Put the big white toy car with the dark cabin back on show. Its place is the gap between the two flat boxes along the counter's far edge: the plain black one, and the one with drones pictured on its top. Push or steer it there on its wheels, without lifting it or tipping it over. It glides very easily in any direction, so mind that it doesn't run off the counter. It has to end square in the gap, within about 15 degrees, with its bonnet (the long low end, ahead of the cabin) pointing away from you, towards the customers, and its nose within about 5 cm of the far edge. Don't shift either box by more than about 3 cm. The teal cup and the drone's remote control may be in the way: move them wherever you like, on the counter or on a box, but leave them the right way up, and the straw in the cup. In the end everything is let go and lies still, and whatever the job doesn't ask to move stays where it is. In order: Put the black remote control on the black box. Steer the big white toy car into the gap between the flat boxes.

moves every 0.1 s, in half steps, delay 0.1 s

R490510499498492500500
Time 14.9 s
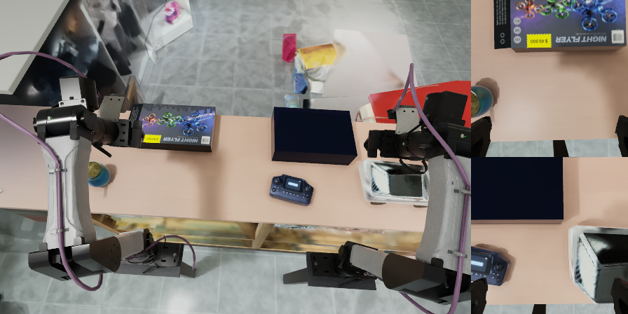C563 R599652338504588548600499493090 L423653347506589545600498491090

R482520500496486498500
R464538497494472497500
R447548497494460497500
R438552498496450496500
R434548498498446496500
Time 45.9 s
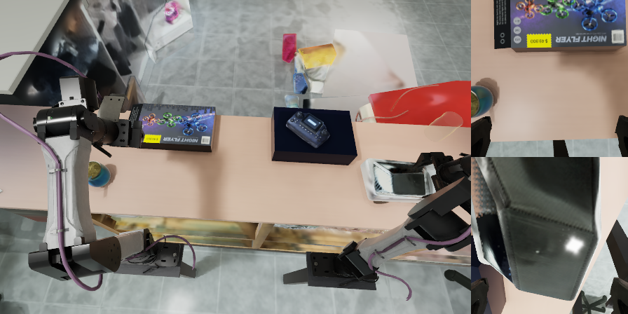C563 R639684323481597512507513401089 L423653347506589545600498491090

R486496501507504511500
R490496501505504510500
R492496501505502508500
R494498499503502506500
R496498500
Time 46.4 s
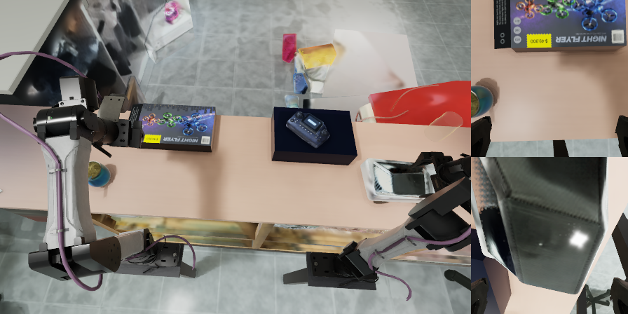C563 R638683324477596514505516401089 L423653347506589545600498491090

hold
hold
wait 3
R496500498500502500500
R492500497500504500500
R492514497
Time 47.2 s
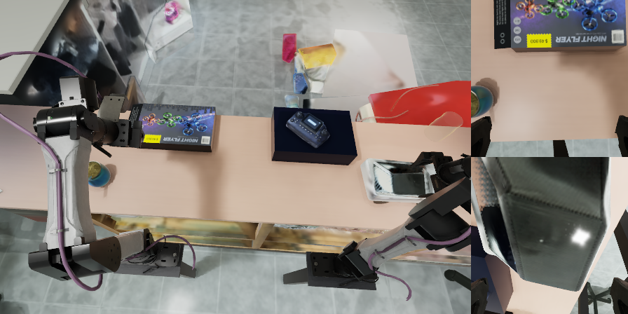C563 R637683324475596515504516401089 L423653347506589545600498491090

R492528497
R494534499
R500530504503502494500
R505518508505502491500
R505508510505500491500
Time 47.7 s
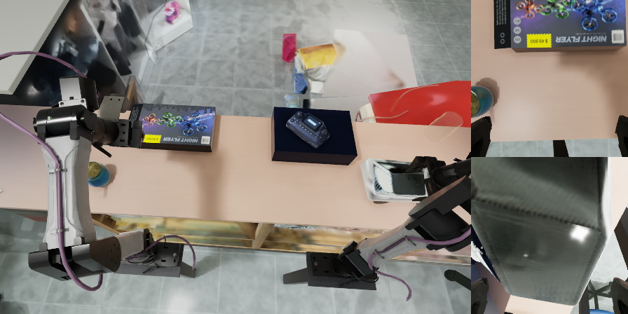C563 R635689322473595513502514401089 L423653347506589545600498491090

R503500512505500493500
R501498514505500493500
R499500516504500496500
R499500516504500496500
R499508516
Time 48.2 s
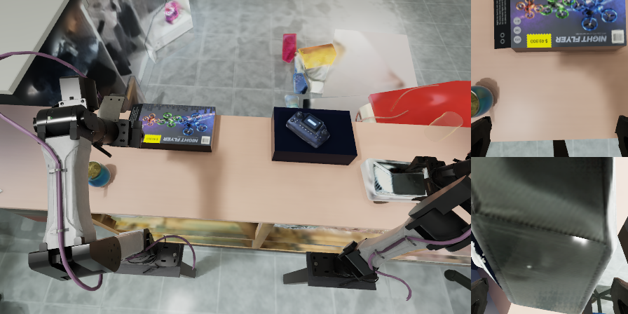C563 R636690323474596514501515401089 L423653347506589545600498491090

R499514516504498496500
R499514514
R497520510
R495524507
R493524507
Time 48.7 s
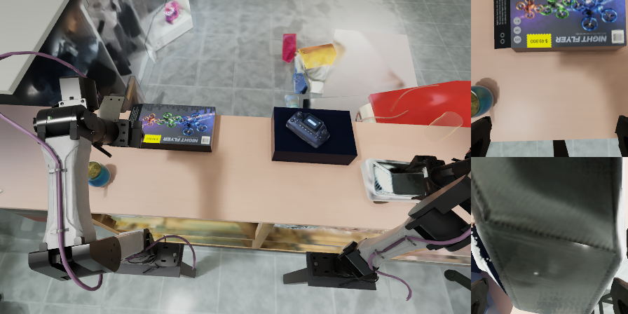C563 R637691324476596515501516401089 L423653347506589545600498491090

R495524507
R497522506
R497518506502498498495
R494516505500498498495
R494514501
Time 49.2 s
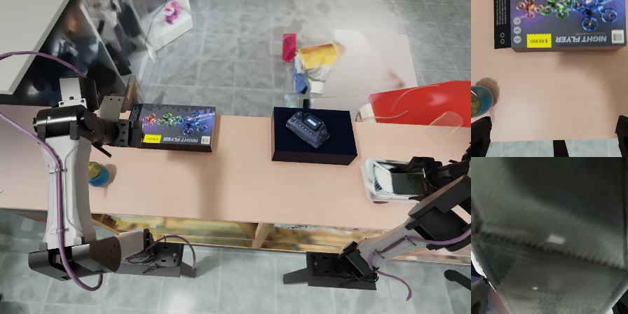C563 R637693325475595517500518402086 L423653347506589545600498491090

R494514499
R494514499
R494514499
R496514498
R496512498
R499512494
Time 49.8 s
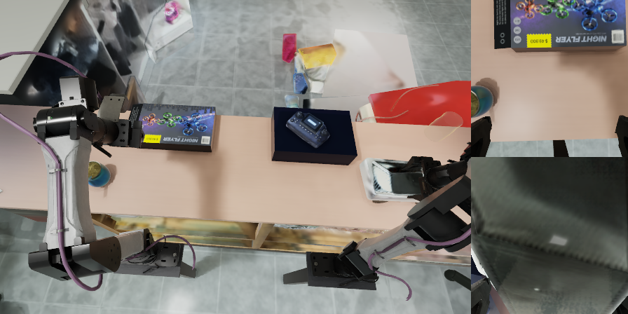C563 R636693326476595519501519402085 L423653347506589545600498491090

R501510494
R501510492
R501510492
R501510492
R501510492
R501510492
R501510492
R501510492
R501510492
R501510492
R487508487494498501495
R470504483494498501495
R446504477494498501495
R429504472492498501508
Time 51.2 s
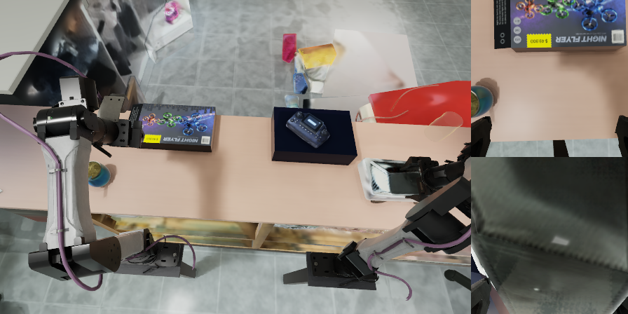C563 R633693326476595519502520402085 L423653347506589545600498491090

R421506471492500501500
R421506469492502501500
R423506473492504501500
R425506475492504501500
R426506478490504501500
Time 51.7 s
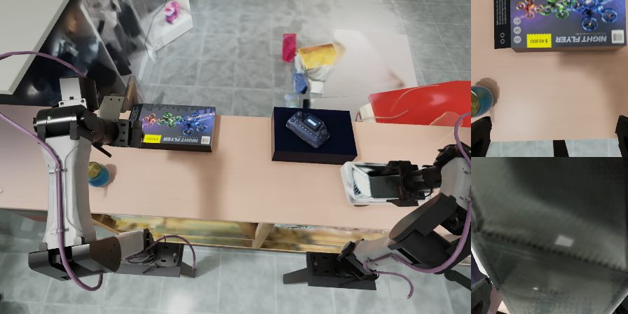C563 R617693323476595519505521402084 L423653347506589545600498491090

R424506479490506501500
R424506479490506501500
R424506477490508501500
R426506477490508501500
R426506478488510501500
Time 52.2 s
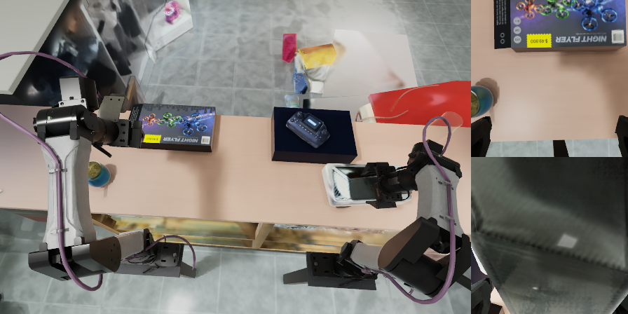C563 R600693322475595519507522403083 L423653347506589545600498491090

R426506478488510499500
R426506480488510499500
R428506478488512499500
R432506480488514499500
R432506482488514497500
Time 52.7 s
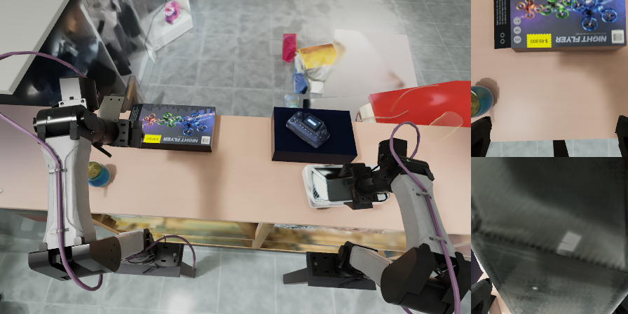C563 R582693321474595519509522403083 L423653347506589545600498491090

R434506484490514497500
R434506486490516495500
R436506486490516495500
R437508488490518495500
R439508489490518495500
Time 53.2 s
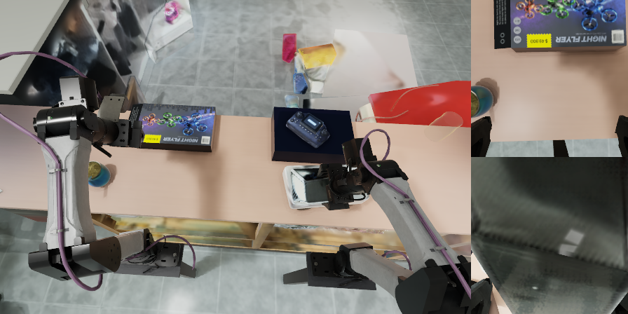C563 R565693321473595518510521403083 L423653347506589545600498491090

R445508491490516495500
R453508494490516495500
R465506495490516495500
R485506493490514495500
R491508489489512493500
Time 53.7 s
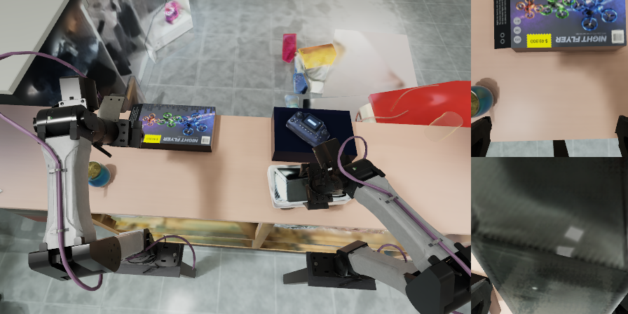C563 R551693321473594519507521403083 L423653347506589545600498491090

R493508487489508493500
R489508485489506493500
R491508487489504493500
R495508486489504493500
R495508486489504493500
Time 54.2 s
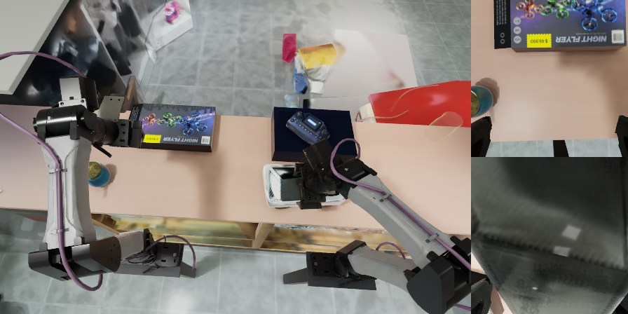C563 R547693322474594519505522402083 L423653347506589545600498491090

R495508486489504493500
R497508486489504493500
R503508486489504493500
R509508485489504493500
R511508485489502493500
